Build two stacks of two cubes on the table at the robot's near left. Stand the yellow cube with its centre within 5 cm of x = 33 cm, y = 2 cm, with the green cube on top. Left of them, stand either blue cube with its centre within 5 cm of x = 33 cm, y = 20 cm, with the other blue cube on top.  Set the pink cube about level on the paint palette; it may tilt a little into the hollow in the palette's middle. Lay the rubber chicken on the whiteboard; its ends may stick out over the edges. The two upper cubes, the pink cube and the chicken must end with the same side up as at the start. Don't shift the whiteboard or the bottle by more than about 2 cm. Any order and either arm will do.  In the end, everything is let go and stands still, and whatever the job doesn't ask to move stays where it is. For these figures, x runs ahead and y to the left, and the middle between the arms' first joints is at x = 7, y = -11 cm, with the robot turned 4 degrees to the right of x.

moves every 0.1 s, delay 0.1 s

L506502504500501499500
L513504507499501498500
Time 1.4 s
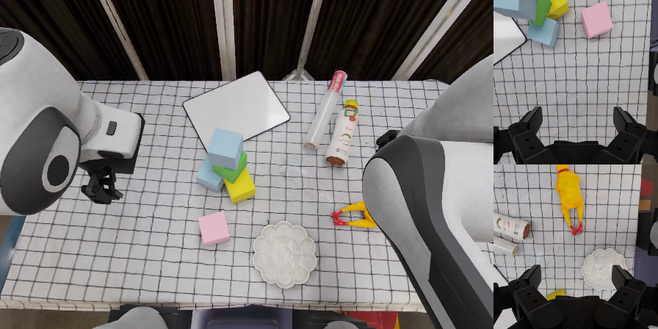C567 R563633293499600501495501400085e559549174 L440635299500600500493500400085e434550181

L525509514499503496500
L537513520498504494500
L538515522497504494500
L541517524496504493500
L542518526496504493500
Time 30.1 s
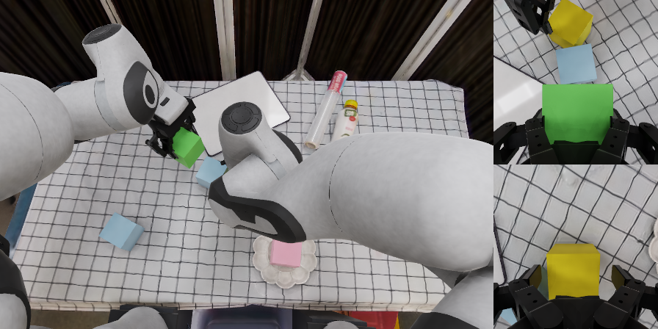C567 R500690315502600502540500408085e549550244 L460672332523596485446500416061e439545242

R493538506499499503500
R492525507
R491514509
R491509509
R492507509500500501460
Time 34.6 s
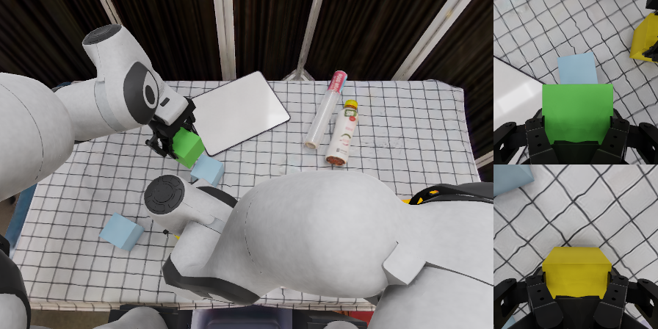C567 R467698283500600500572500431060e538552244 L460672332523596485446500416061e439545242

R501503500
R501502500
R501502500
R501502500
R501502500
R501502500
R501502500
R501502499
R501502499
R501502499
R501502499
R501502499
R501502499500499500525
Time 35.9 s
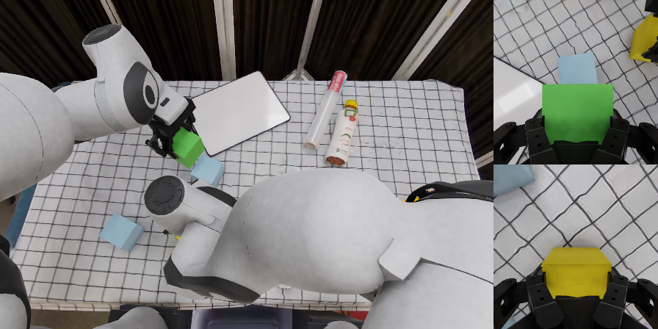C567 R467698283500600500572500431060e538553245 L460672332523596485446500416061e439545242

R501501499500499500525
R501501499500500500525
R502501499500500500519
R505493497500500500506
R508485494
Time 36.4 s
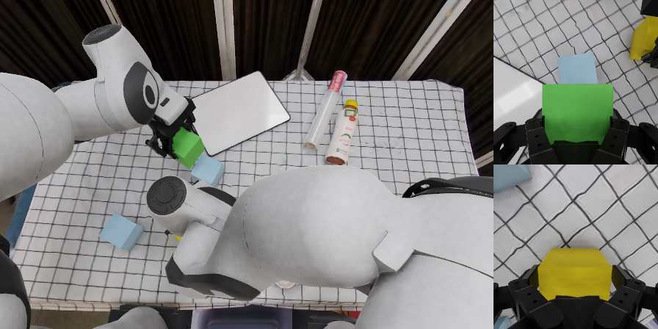C567 R468700283500600499572499431085e538553246 L460672332523596485446500416061e439545242

R508469495
R508454495
R509452496
R523454500503500498500
R535460502503501498500
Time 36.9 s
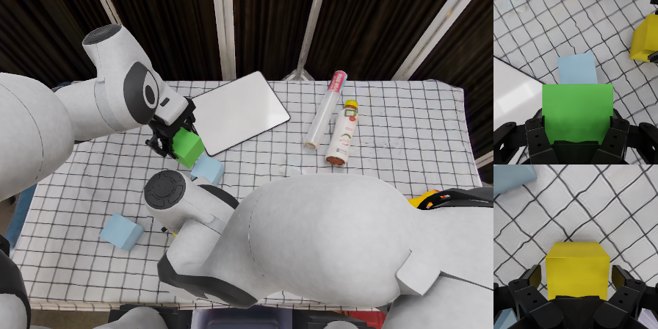C567 R466693283498600498572500430085e540551242 L460672332523596485446500416061e439545242

R548468506502503498500
R555474510501504498500
R553478510501504497500
R553481508501504497500
R553482507501505498500
